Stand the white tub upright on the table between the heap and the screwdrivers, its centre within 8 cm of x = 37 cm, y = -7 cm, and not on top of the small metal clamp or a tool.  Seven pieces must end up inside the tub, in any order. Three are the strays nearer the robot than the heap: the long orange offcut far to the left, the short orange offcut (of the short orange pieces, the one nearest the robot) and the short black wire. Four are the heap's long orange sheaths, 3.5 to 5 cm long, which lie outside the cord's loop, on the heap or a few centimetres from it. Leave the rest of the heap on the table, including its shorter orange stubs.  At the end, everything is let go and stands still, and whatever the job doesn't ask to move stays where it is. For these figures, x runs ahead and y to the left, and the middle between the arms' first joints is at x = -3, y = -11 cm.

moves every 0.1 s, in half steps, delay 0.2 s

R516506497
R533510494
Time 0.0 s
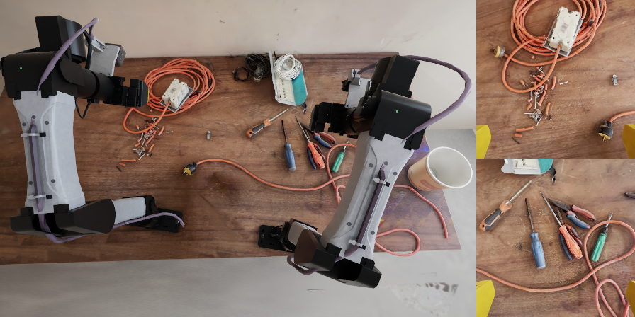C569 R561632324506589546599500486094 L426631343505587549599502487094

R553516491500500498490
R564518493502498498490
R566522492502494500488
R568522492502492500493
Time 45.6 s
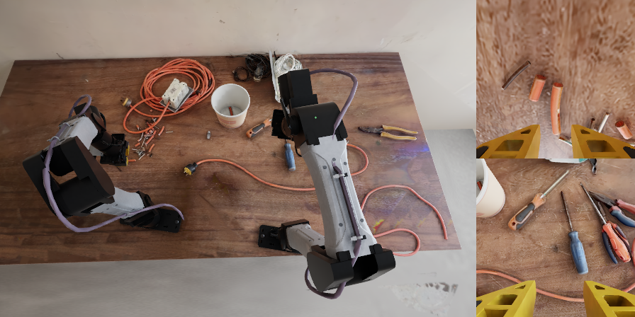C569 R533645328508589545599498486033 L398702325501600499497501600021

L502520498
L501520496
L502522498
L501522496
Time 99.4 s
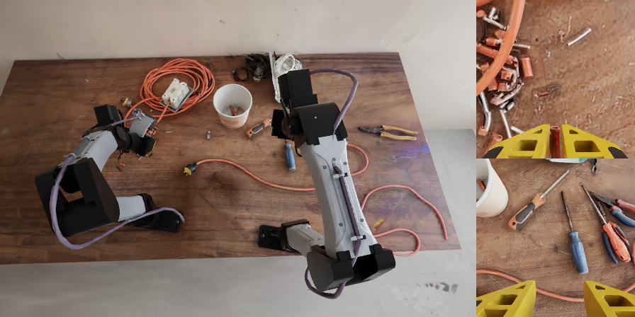C569 R533645328508589545599498486033 L419700339519590539591499458007

L495474517509500503494
L495476515509500503494
L498484511
L499494504
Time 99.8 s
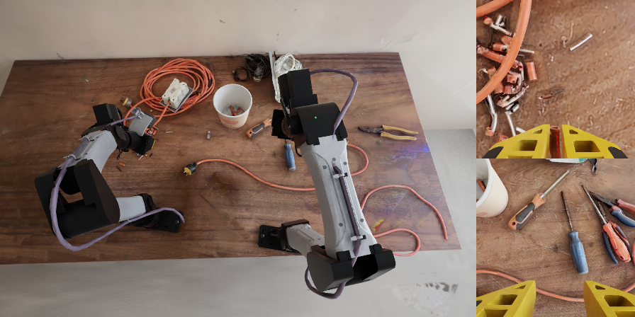C569 R533645328508589545599498486033 L419697340518589541591501458007

hold
hold
L511484506
L524468512
L536450518498498500494
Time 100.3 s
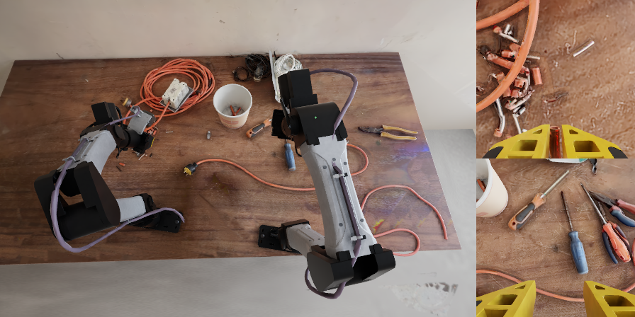C569 R533645328508589545599498486033 L419696341518589542590502457007

L540442521496494501494
L543440525496492503494
L543440525496490503494
L545446527495490505494
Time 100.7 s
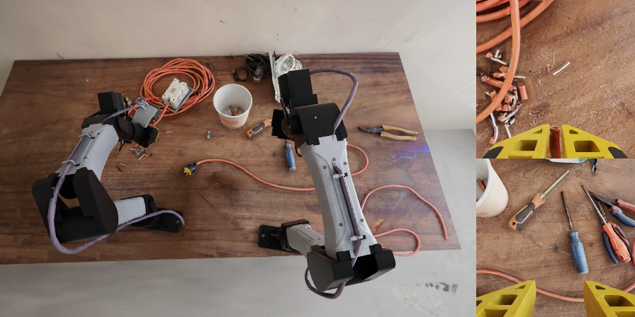C569 R533645328508589545599498486033 L428687344519590540589501455007

L548450528495488505494
L552462531492488503494
L554476529491486504494
L559486532489488504494
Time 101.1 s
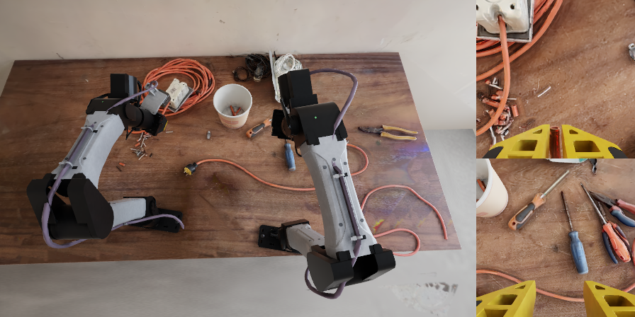C569 R533645328508589545599498486033 L438676348518590539589502454007

L560490532489488504494
L563496536491486506494
L563500536491486506494
L563502536491486506494
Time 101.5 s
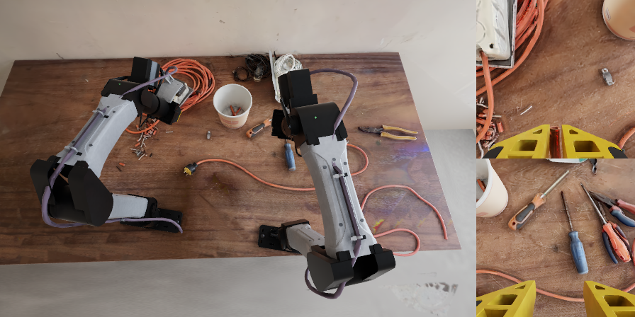C569 R533645328508589545599498486033 L451671354517592535589501455007

L561504536491488506494
L563504536491488506494
L565504537493488507494
L567506537493490507494
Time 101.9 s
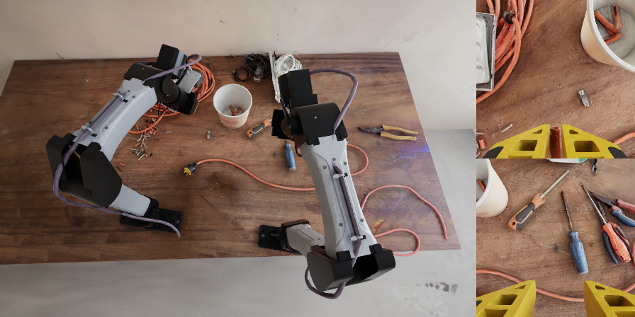C569 R533645328508589545599498486033 L463669359516593532590500456007

L567508537493490507494
L566510539493490507494
L566510539493490507494
L568514539493490505494
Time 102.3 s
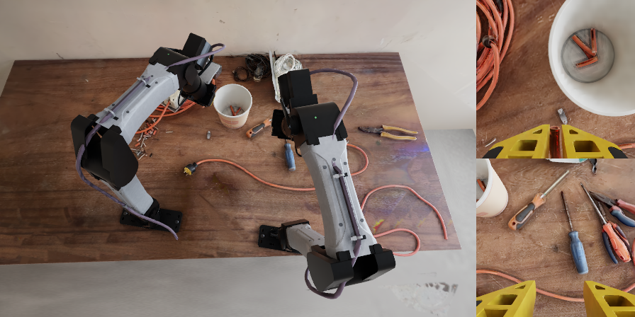C569 R533645328508589545599498486033 L477667364514595529590500457007

L568516541493490505494
L568528539493490507494
L568540539493492507494
L550566532493492507494
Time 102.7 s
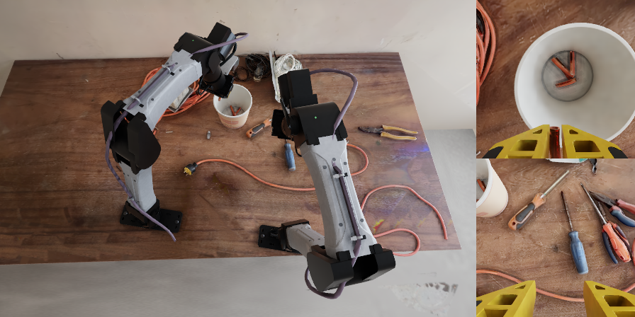C569 R533645328508589545599498486033 L490666370512596526591500459007

L535586524493492507494
L513600516493492507494
L502600510495494507494
L489590498492496510494
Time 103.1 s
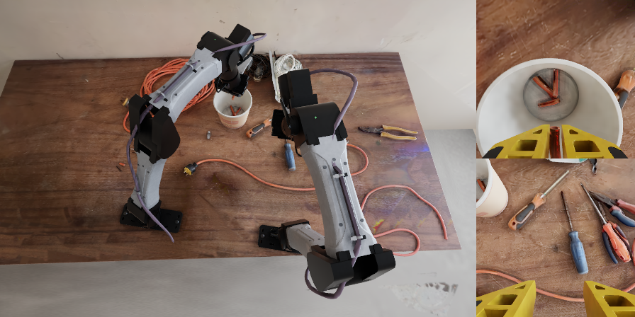C569 R533645328508589545599498486033 L499673375512596526592499461007

L486586490492496512494
L489580494494498509494
L486578492494498511494
L486566492494498509494
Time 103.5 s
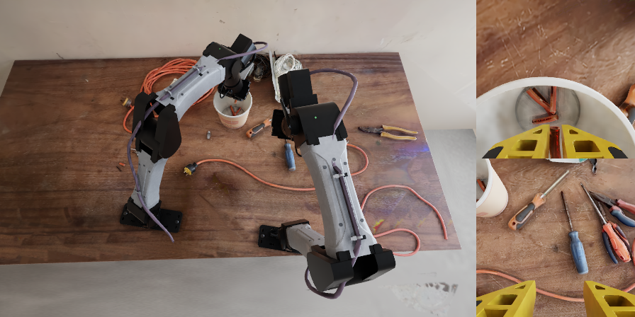C569 R533645328508589545599498486033 L499683375512596525592499461007

L486560492494498509494
L486560492494498509494
L486560492494498509494
L486560492494498509494
